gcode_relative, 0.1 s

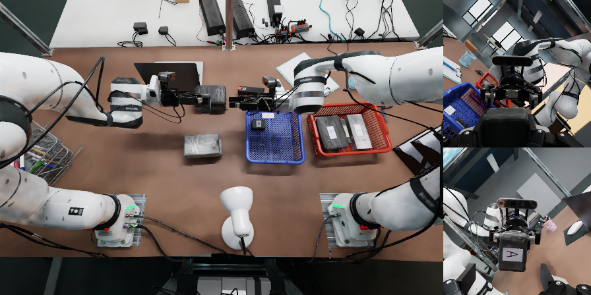R 403 16 279, 2 100 2, 72 0 -69, 82. L 415 106 286, -6 -100 -3, -68 1 73, 54. Camera -11 34 933, 32 2 -95, 0 -100 -2

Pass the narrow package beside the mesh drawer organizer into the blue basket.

T1 G91 G1 X0.0 Y1.0 Z0.0
T2 G91 G1 X-0.5 Y-3.0 Z0.2 A0.0 B0.0 C0.0 S14.0
